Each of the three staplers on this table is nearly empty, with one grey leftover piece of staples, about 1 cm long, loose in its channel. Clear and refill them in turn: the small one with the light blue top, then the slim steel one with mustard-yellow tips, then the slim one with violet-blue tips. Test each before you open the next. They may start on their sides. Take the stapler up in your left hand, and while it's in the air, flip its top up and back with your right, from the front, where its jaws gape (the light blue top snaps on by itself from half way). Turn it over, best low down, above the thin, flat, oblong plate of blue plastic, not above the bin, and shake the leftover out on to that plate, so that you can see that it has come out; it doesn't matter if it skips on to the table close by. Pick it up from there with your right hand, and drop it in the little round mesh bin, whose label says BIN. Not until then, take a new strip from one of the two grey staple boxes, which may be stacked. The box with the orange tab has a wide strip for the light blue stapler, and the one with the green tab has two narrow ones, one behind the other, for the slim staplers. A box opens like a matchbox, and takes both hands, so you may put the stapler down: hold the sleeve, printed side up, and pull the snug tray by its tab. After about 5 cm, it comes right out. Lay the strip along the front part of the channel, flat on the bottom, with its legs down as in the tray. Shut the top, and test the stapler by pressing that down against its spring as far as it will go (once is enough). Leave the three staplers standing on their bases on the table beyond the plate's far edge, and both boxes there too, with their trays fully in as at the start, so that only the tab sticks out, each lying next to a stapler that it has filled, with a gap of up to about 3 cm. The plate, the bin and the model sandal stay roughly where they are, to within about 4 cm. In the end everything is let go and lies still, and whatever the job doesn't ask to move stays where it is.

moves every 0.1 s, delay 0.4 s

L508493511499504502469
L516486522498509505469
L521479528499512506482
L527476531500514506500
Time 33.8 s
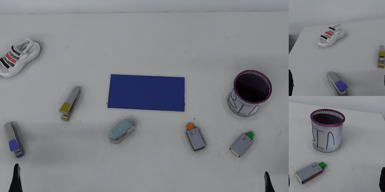C563 R574683302496529596599491507088 L425678306497520598600508502089

L530480533499515505500
L529486530499513505500
L531491529499514504500
L534495529498515503500
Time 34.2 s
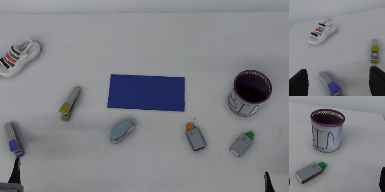C563 R574683302496529596599491507088 L429678311504527596599513492059

L534496528499515502500
L537498525499515499500
L539501522499515497500
L537501519499514497500
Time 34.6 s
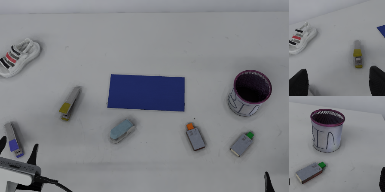C563 R574683302496529596599491507088 L438679319516535592596517476059

L537504516499513496500
L538508513498514495500
L537508511498513495500
L537509509497513495500
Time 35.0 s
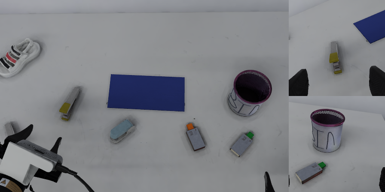C563 R574683302496529596599491507088 L449684326530543585590518459059

L537510507497513495500
L536511506496512494500
L534509504497511494500
L530505504498510494500
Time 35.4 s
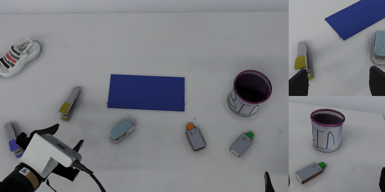C563 R574683302496529596599491507088 L460693328543549575582512445059

L525501505500508494500
L521498505501506494500
L518495506502505495500
L516492507502504496500
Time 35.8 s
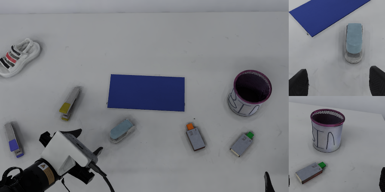C563 R574683302496529596599491507088 L470702327555555563574504433059

L514491507503503496500
L511488507503501496500
L508487509504500497500
L505485511504500498500
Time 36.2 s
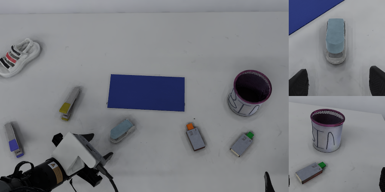C563 R574683302496529596599491507088 L475707326561556556569499427059

L505485513505499498500
L505484513505499497500
L504485514505499498500
L505483514505499497500
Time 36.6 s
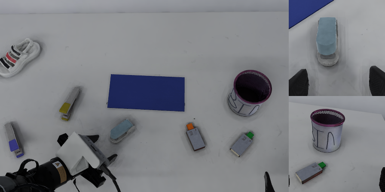C563 R574683302496529596599491507088 L477708326563557554566497425059

L504483513505499497500
L503483511505499497500
L503484509505499498500
L503483509505499497500
